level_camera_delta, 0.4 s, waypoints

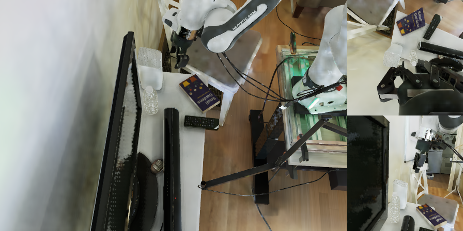R 10 968 746, -23 97 0, 24 6 -97, 70. Camera 1296, 0 89 46, 100 -1 0

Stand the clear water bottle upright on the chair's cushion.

R417570465494487500499
